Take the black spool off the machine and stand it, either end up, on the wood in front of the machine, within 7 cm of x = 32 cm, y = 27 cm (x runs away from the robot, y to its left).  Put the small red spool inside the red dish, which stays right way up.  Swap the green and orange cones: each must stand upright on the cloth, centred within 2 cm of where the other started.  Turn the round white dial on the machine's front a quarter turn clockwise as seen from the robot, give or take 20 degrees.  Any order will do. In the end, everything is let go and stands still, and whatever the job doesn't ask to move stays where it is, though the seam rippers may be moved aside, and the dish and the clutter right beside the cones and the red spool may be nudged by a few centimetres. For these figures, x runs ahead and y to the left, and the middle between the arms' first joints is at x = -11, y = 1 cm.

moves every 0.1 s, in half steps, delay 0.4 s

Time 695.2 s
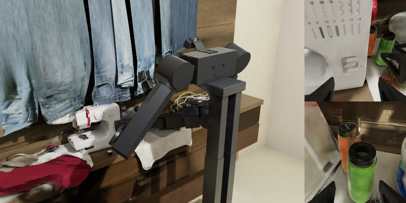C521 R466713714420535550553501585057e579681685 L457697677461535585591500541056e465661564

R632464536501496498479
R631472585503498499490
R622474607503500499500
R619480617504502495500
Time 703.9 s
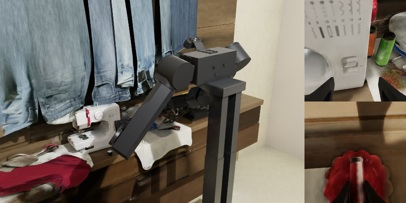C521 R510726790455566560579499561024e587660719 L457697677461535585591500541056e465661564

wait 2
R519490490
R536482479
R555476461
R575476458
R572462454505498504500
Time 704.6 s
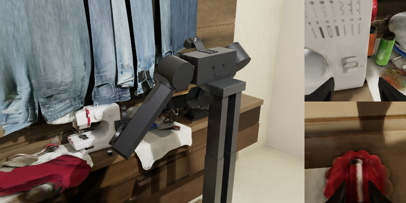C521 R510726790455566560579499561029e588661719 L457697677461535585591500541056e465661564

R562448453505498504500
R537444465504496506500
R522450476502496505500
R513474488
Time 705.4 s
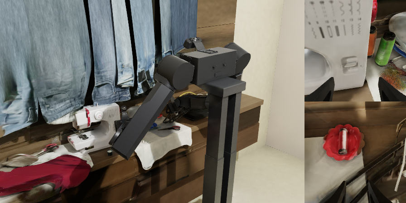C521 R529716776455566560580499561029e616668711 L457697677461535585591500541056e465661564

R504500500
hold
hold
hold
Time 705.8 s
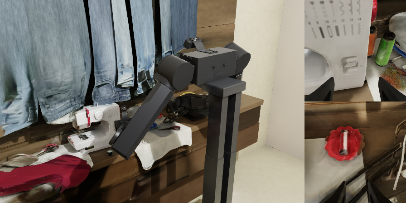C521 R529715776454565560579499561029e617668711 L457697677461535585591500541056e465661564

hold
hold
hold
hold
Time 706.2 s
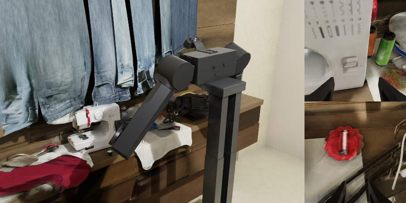C521 R530715776454565560579499561029e617668711 L457697677461535585591500541056e465661564

hold
hold
hold
hold
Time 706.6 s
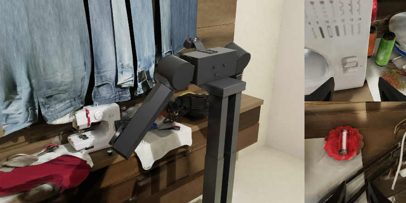C521 R530715776454565560579499561029e618668711 L457697677461535585591500541056e465661564

hold
hold
hold
hold
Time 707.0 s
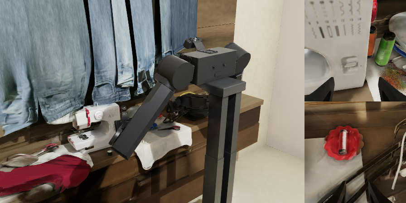C521 R530715776454565560579499561029e618668711 L457697677461535585591500542056e465661564

done
